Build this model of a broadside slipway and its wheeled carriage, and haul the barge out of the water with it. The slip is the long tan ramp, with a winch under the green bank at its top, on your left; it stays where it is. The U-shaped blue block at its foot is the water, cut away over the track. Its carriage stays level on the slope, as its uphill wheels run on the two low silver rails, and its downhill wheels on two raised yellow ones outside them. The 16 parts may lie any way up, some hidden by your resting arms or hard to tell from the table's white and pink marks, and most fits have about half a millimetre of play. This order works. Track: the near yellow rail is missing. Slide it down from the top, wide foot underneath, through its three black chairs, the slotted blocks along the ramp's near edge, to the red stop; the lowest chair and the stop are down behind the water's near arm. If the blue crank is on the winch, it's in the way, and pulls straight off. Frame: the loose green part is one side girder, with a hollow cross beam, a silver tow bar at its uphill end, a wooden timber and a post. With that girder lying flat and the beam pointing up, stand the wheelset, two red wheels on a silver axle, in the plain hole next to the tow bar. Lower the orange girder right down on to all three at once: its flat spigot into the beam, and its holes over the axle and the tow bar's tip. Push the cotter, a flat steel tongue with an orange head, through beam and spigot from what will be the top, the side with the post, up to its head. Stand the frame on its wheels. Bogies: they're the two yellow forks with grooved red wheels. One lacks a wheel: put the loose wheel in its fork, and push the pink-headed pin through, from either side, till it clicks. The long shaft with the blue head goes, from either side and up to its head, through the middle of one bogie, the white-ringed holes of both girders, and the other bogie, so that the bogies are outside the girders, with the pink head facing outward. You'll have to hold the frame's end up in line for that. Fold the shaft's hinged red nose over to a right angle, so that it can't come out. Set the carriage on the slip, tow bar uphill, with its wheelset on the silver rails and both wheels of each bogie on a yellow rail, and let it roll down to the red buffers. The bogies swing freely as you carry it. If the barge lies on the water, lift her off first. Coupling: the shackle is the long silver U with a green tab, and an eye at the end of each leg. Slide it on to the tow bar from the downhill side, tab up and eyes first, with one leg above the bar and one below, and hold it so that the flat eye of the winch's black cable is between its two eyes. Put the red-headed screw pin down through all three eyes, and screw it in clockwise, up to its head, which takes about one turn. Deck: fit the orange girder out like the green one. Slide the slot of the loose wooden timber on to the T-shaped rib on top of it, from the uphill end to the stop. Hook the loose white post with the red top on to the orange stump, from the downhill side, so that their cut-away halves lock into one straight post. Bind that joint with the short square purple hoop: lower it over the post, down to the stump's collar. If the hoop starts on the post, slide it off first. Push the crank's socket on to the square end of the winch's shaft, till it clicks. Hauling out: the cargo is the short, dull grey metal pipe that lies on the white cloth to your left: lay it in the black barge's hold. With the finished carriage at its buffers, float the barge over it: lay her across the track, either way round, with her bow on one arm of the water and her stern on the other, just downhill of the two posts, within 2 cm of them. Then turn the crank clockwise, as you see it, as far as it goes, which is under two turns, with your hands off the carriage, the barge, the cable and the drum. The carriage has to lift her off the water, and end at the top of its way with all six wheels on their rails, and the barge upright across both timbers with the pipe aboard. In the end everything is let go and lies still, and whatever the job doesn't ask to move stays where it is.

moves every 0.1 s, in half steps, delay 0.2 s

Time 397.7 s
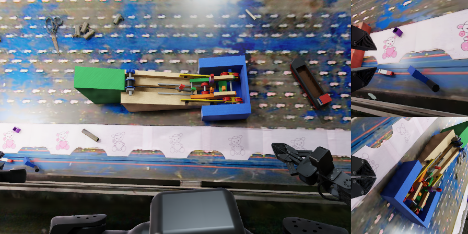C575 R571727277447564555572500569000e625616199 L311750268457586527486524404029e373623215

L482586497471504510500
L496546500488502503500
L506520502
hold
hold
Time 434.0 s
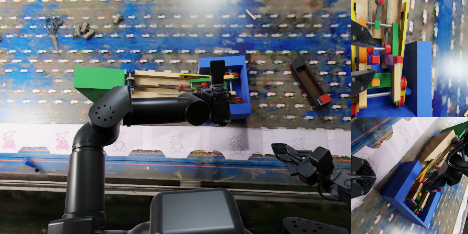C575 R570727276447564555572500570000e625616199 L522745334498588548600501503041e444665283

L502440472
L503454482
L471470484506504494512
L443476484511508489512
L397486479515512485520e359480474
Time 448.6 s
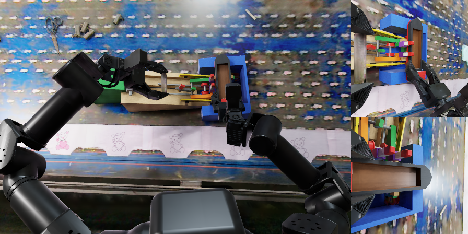C575 R534748333498570571600499504060e598705231 L482721332572570503504500400081e390667259

R500502498
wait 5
R500504498
R500508498
R500510498
R500510498
R500510498
R500510500
R500510500
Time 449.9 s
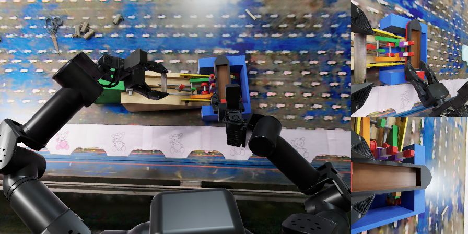C575 R534750333497570571600499504060e598705231 L482721332572570503504500400081e390667259

R500510500
R500510498
R500500500
hold
hold
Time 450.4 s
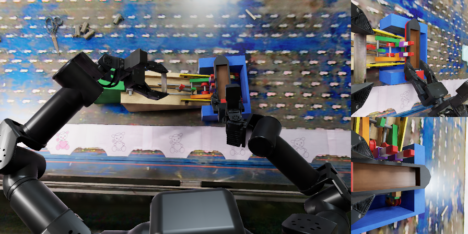C575 R534750333497570572600500504060e598705231 L482721332572570503504500400081e390667259

hold
hold
R500502500500500500527
R500502500500500500527
R500502500502500500522
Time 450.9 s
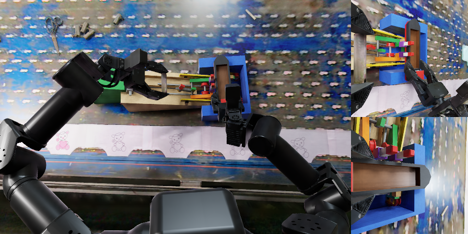C575 R534750333497570571600499504063e598705231 L482721332572570503504500400081e390667259

R500502500502500500509
R498502496
hold
hold
hold
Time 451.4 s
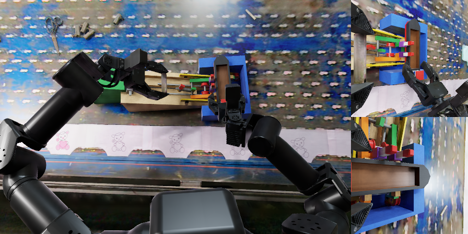C575 R534750333497569572600500504085e598705230 L482721332572570503504500400081e392668260

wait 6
R501480480 L528492506
R501458458 L555482512
R502446448 L599476517
R504446448 L623478524
R504448448 L639490522
R504446448 L637502521e607530553
R503458460 L633526519e613538544
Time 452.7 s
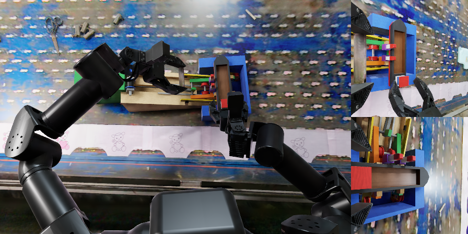C575 R535738321497570572600500504085e603703225 L505718338572570504505500400081e405670269

R502470474e501502488 L635538515
R520482467502488504500e541474457 L613568512
R537488454505478508500 L598586511
R577494431510468507500 L562584504
R590496410511456509500 L538566497
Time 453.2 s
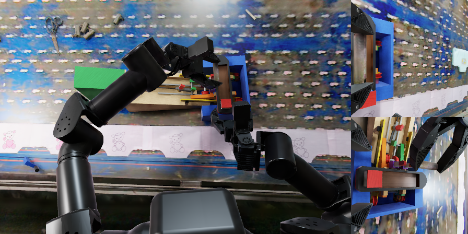C575 R537731311488567573599504513085e611695216 L533730344572570504504501400081e428676277

R600502393510448503500e550322297 L514534499
R591496374512432505500e479374250 L504514496
R615492349508420497500e450376240
R656500324501416480500e435360255
R666514323494426468500e439360307
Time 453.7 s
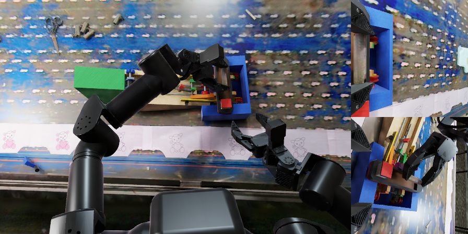C575 R548726301461554574591511540085e624670188 L538738343572570503504500400081e437679277

R658524332486436463500e448372358
R621524372484458469500e464404411
R575518429487484481500e481446459
R527506482496500494500
R504500498
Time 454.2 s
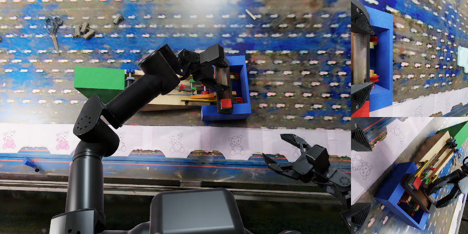C575 R570727277446564555571501570085e617655163 L538738343572570503504500400081e437679277

R504500500
R504500500
R504500500
R504502500
R504502500
R504500500
R506500500
R506500500
R504500500
R504500500
R504500500
R504500500
R504500500
R504500500
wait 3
L500514502
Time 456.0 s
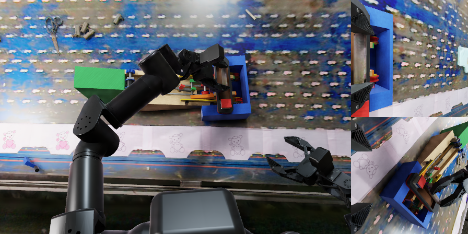C575 R570727276446564555572500570085e616654162 L538738343572570503504500400081e437680277

L498526502
L498534500
L498534500
L498532500
L498534498
L500522496
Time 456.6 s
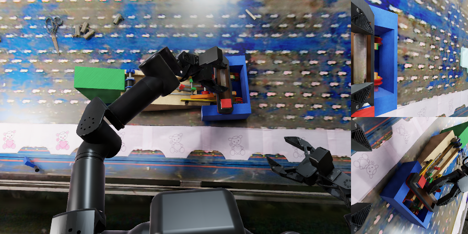C575 R570727276446564555572500570085e616654162 L537744345572570503504500400081e439681277

L502510496
hold
hold
L500504498
L500506498
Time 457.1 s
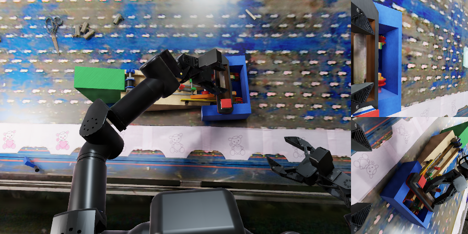C575 R570727276446564555572500570085e616654162 L537747344571570503504500400081e440682276

L500508498
L500510498
L502510498
L500510498
L502510496
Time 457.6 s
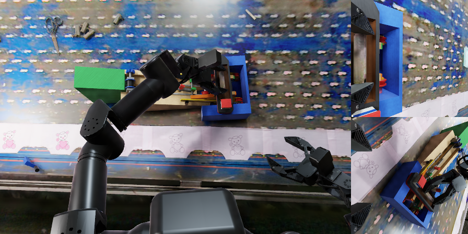C575 R570727276446564555572500570085e616654162 L537749345572570503504500400081e440683276

L500510496
L500510496
L500500500
hold
hold
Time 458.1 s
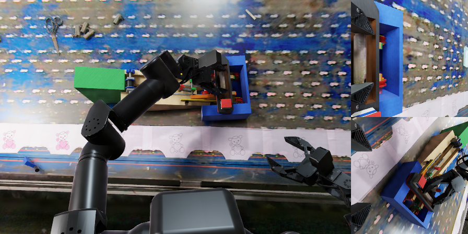C575 R570727276446564555572500570085e616654162 L538749345572569503504500400081e441683276

hold
hold
L500502500500500500523
L500500500500500498523
L500500500500500498519
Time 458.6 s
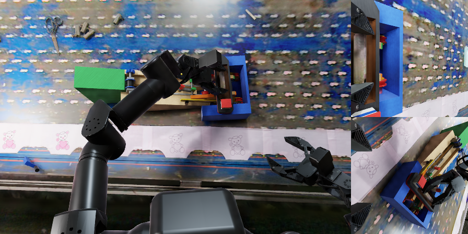C575 R570727276446564555572500570085e616654162 L538749345572570503504500400083e441683276

L500502500500500500509
hold
hold
hold
hold
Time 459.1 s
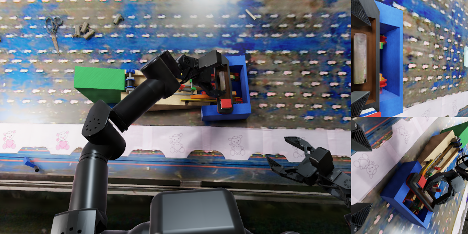C575 R570727276446564555572500570085e616654162 L538749344572570503504500400103e440682276

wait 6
L500472500
L500444500
L500426504
L498426506
L498444504
L498458504
L471476490504490500500
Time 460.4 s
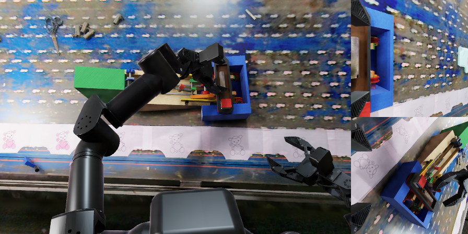C575 R570727276446564555572500570085e616654162 L538735344572570503504500400103e434679277

L443482480506480500500
L400488463506468500487
L377490452508460499487
L364494443508458497475
L362500440506458494481e388560380
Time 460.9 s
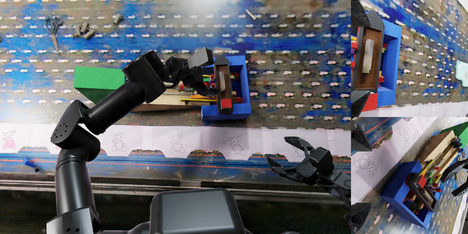C575 R570727276446564555572500570085e616654162 L522729339569569523525506403095e417683268

L362504440503458492471e403556365
L364508437499458488478
L362514436499458488469
L360516436497456490477
L360520432493456489480
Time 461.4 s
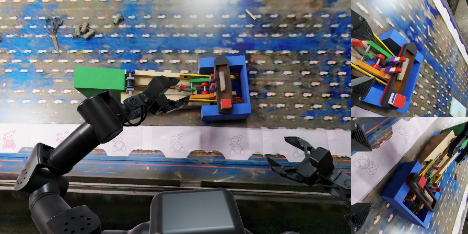C575 R570727276446564555572500570085e616654162 L489726327561560551560507420057e391690239

L360520432493458489489e432440347
L364528433491460491494e452434354
L411528446490474493500
L400528441489470491500e490460383
L378522436487462489500
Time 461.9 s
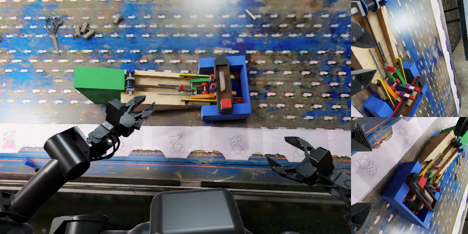C575 R570727276446564555572500570085e616654162 L460726316548556568583498444037e378681205

L363526428485456487500
L363526428485454487500
L364522433485454489500
L366518437485456491500
L366518441487456491500e562498416
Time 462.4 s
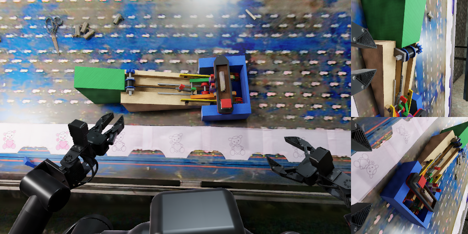C575 R570727276446564555572500570085e616654162 L428729302528559576596484477037e385678175

L364520443488456495500e561502430
L364518443488454495500
L364520443488454499500
L364524443488454501500
L368528443488456501500
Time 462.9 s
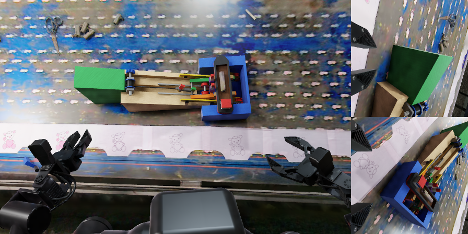C575 R570727276446564555572500570085e616654162 L394733289501566575596479517037e397677159

L369530445490456503500
L371536445489456507500e524526496
L375538449491456509500e524536504
L379546452495456512500
L385556454497458512500
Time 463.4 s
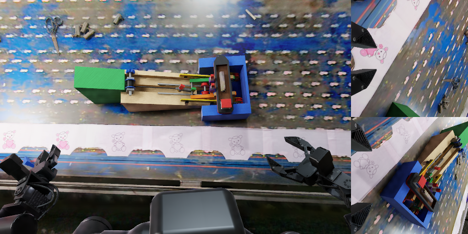C575 R570727276446564555572500570085e616654162 L361742274469572562583488555037e404681156

L399574455497460514500
L406584462499460518500
L443578476501470512500
L469562488502480506500
L486530497502490502500
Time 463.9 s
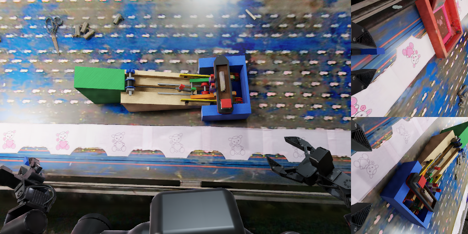C575 R570727276446564555572500570085e616654162 L335759263440566545560500580037e409692160

L498512500
hold
hold
hold
hold
